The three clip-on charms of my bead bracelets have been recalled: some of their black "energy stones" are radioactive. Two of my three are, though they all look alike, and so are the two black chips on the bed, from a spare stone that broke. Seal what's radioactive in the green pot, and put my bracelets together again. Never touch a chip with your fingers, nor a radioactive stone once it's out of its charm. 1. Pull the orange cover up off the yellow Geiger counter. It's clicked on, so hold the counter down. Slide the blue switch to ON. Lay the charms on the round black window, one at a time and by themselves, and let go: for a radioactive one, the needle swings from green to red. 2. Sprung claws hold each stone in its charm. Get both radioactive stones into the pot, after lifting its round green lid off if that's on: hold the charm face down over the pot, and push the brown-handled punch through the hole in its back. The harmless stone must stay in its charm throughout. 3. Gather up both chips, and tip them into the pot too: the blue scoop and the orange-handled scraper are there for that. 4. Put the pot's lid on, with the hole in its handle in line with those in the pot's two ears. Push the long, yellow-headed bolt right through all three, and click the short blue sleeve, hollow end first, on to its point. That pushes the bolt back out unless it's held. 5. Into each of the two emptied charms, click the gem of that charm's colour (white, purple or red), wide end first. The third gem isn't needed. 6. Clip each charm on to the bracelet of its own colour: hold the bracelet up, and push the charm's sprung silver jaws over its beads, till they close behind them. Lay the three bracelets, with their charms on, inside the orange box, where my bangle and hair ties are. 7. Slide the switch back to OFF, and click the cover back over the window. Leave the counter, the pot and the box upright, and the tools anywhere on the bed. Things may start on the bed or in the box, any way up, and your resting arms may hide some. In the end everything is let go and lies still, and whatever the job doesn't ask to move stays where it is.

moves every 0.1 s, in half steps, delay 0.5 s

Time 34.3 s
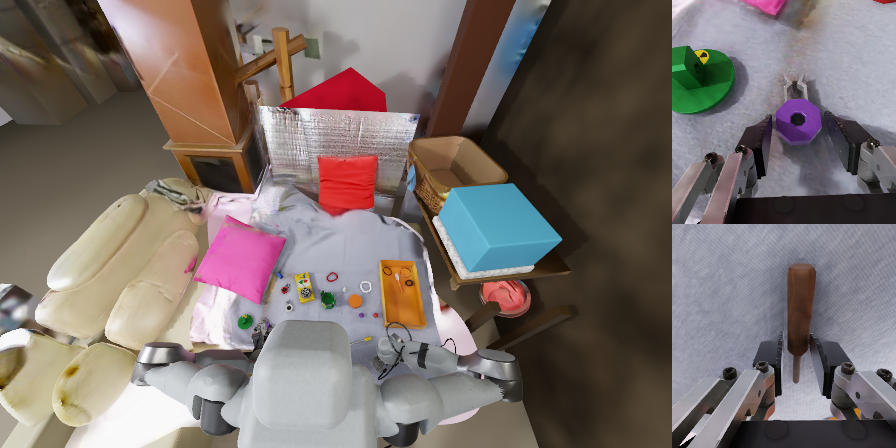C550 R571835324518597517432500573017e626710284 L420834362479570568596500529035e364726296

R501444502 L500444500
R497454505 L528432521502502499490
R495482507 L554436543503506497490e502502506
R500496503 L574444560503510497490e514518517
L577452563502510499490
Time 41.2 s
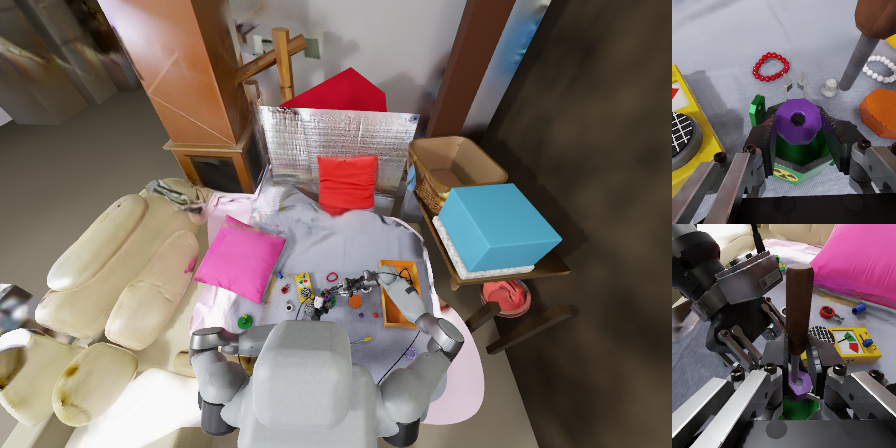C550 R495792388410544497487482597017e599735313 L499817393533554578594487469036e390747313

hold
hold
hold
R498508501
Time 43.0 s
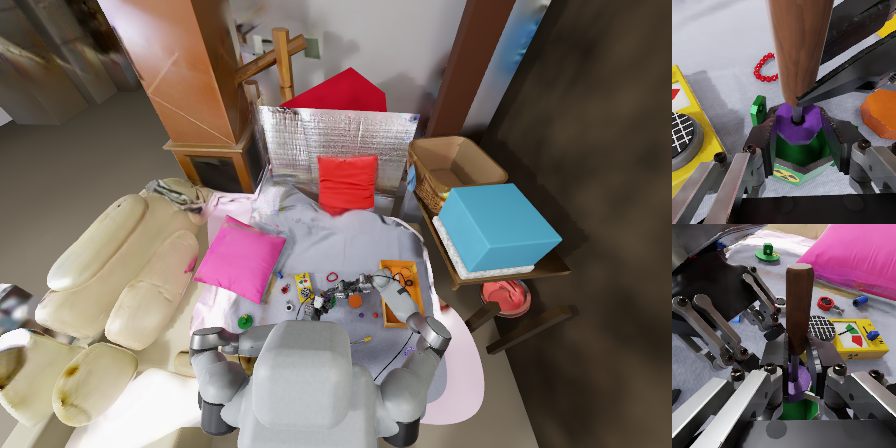C550 R493805390411545498488480597017e592740316 L499817393533554578594487469036e390747313

hold
hold
hold
hold
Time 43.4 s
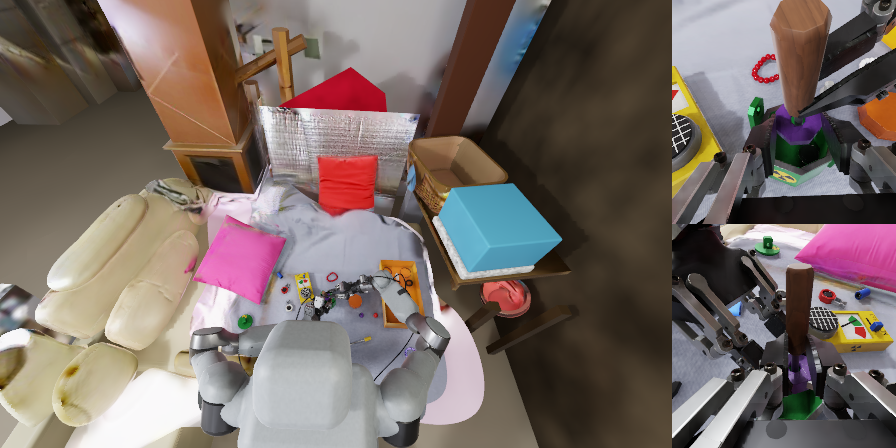C550 R494806390411545498488481597017e592740316 L500816393533554578594487469036e390747313

R496482498
R492466494
R492456494
R491454492
R505448493
R519442497
R518462503 L467476486498502501490
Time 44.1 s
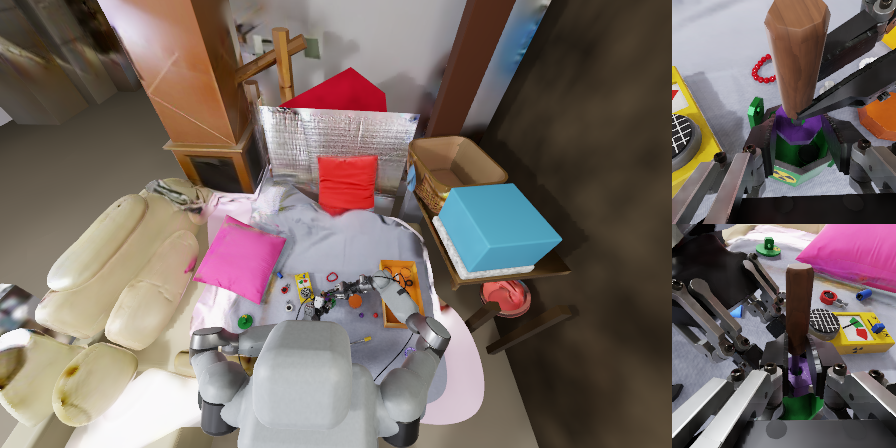C550 R493804389411546498488481597017e593740315 L500817393533554578594487469036e390747313

R505482503 L434452472495502504490
R500496500 L408452462495502507490
L405462455495504507490
L397482449492506506490e416434432
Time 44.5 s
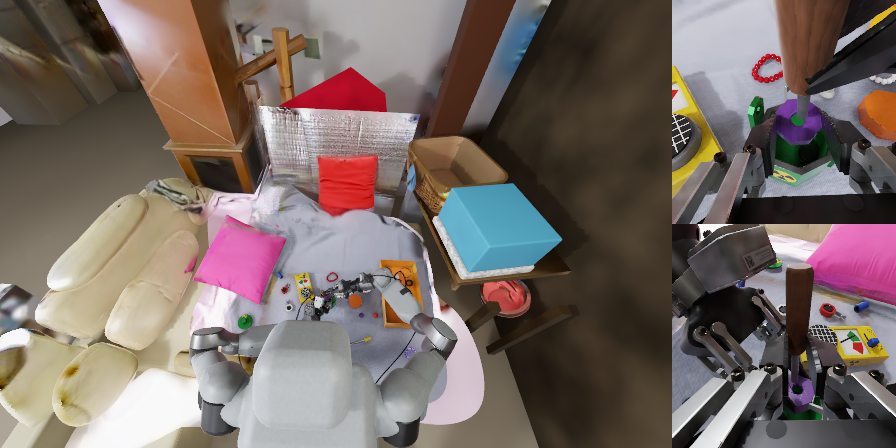C550 R494795387411546498488481597017e597737314 L500817393533554578594487469036e388745312

L395490447492504506490e423432427
L392500447494502508490
L395504447494504508490
L394514448494504508490
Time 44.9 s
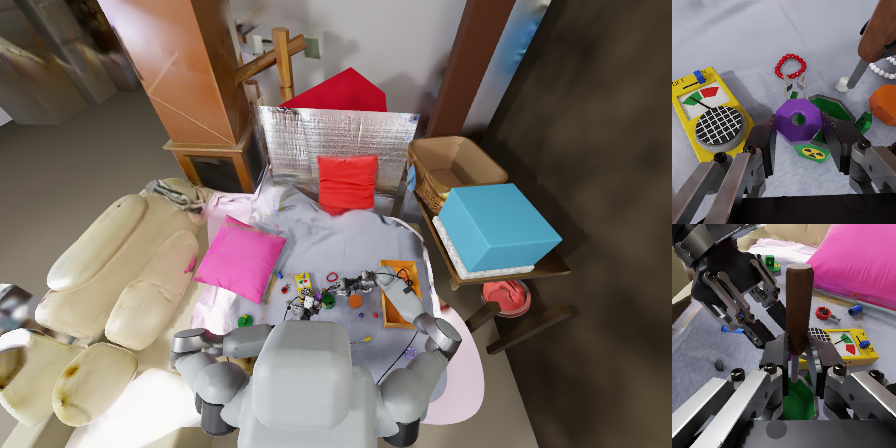C550 R494793388411545498488480597017e599736313 L482809387532557576594490468036e376736306

L392520450492504509490
L392528447491504508490
L392532450494502508490
L392546450492502509490e484450456
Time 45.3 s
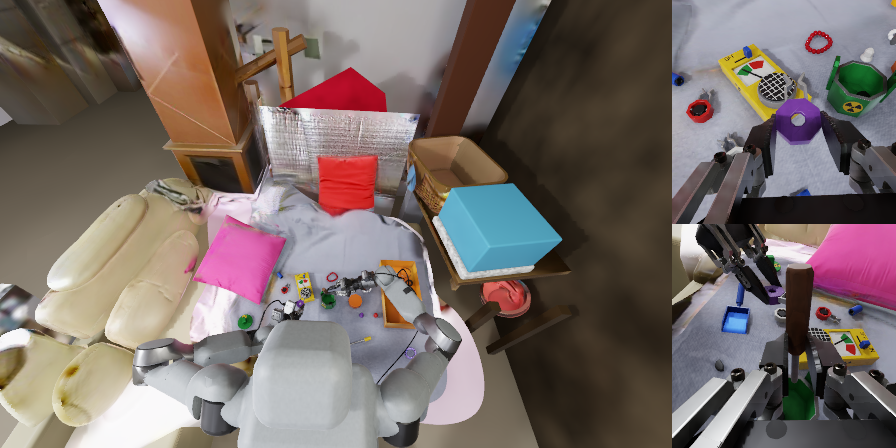C550 R494793388411545498488481597017e599736313 L461808378531562572594493466036e362721293

L396556451492502509490
L414558463494500508490
L431562471495500507490
L465564483
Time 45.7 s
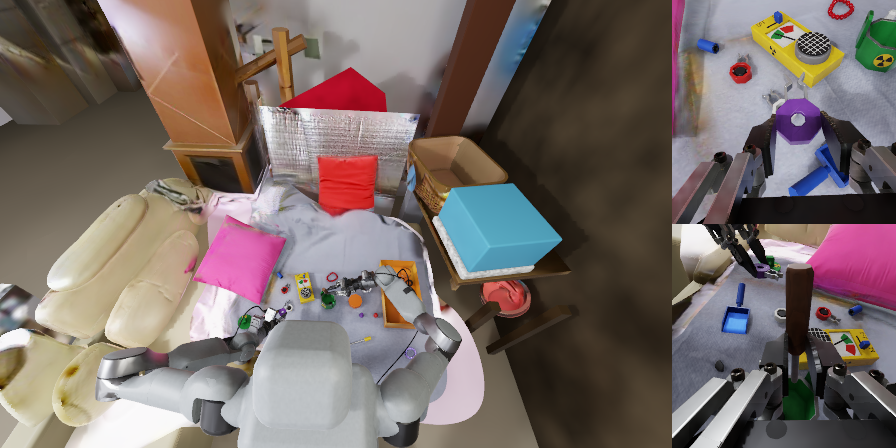C550 R494793388411545498488481597017e599736313 L440812368530567568593496463036e354706283

L485570492
L500552494
L498536494
L496518495498500501519
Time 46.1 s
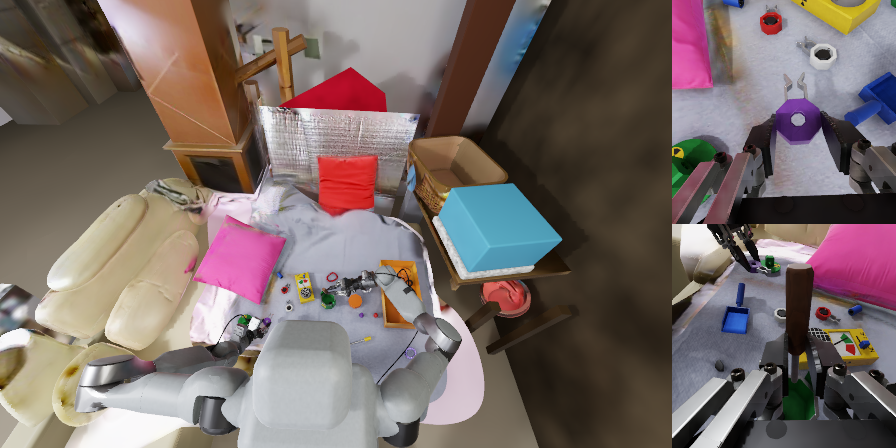C550 R494793388411545498488481597017e599736313 L423823361527570566592499462036e353702279

L499508496498500501519
L500504497500500500517
L500502497499500498508
L499502496
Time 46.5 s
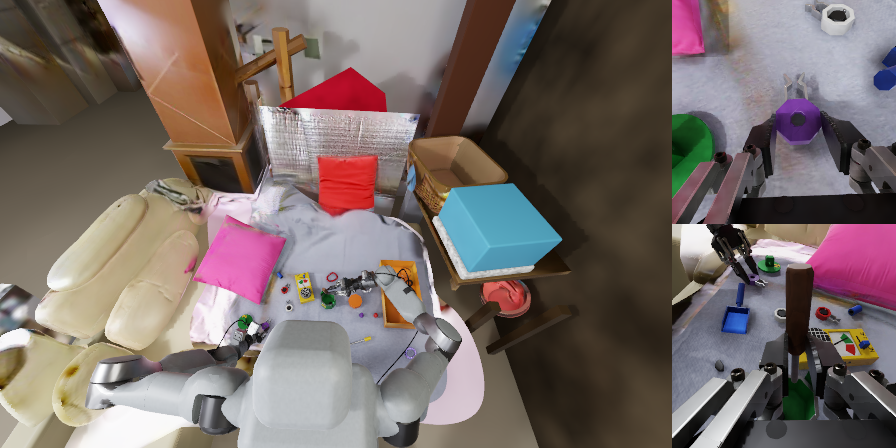C550 R495793388411545498488481597017e599736313 L421833361527571565593500462036e354707280

L499502496
L497502497
hold
hold
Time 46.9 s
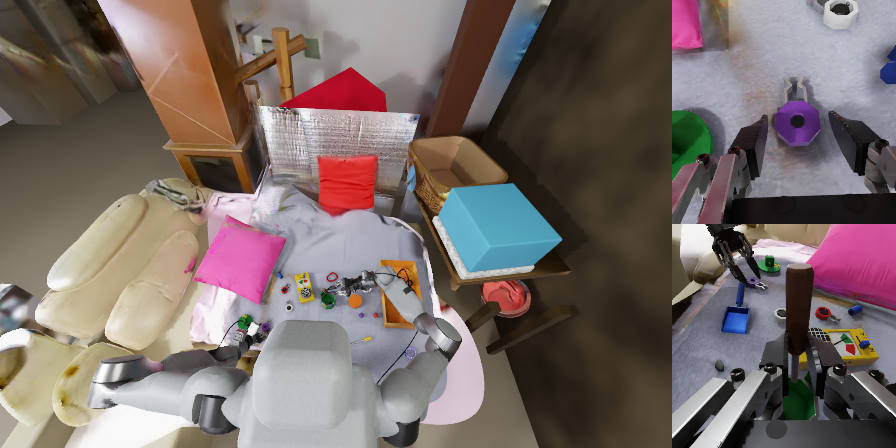C550 R495793388411545498488481597017e599736313 L422833361527571565592500462051e354708281

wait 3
L495472488
L491442476
L511442519510500497494
L533458567519500492494
L540470600525500489495
L533478611528500490500
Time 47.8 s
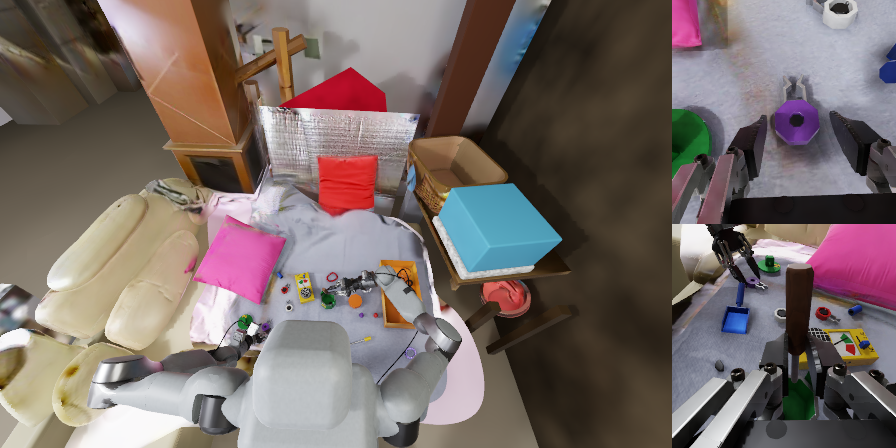C550 R495793388411545498488481597017e599736313 L420832360527571565593499462052e354707280

L536488614527500488500
L534494612527500488500
L532498612528500490500e536590522
L530504610528498490500e546596521
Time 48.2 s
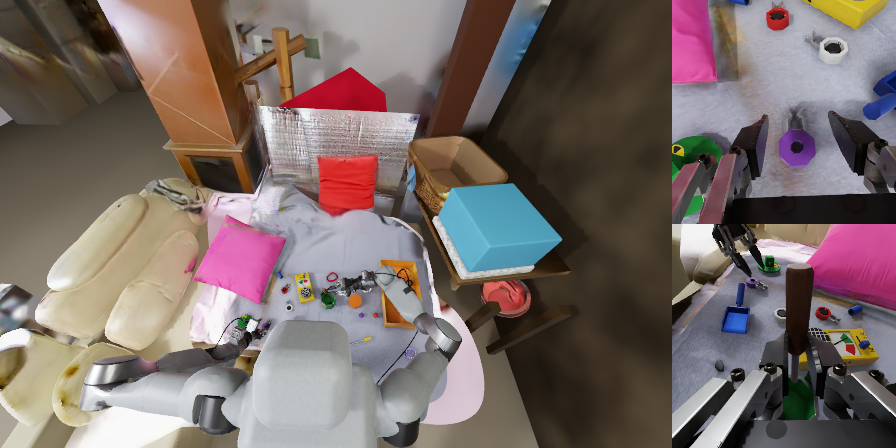C550 R495793388411545498488481597017e599736313 L424823369530563572593499462049e354707281

L519514591522496492500
L515522571516498494500
L504512541510498497500
L499504517
